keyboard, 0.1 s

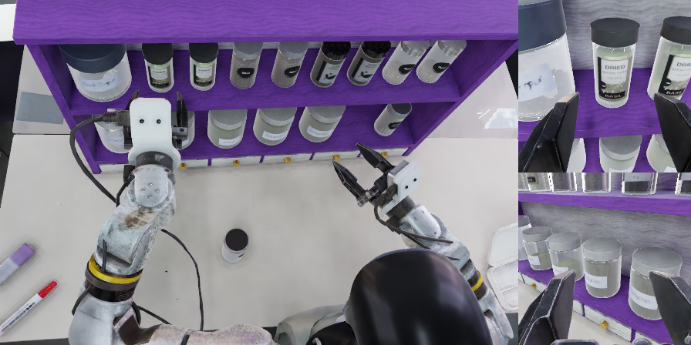R 246 661 328, -65 4 76, 76 0 65, 53. L -70 559 356, -6 16 99, 100 -1 6, 53. Camera 859, 12 91 40, 99 -13 0

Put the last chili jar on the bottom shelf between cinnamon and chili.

R> a9 f7 s7 q2 L> d1 r1 s7
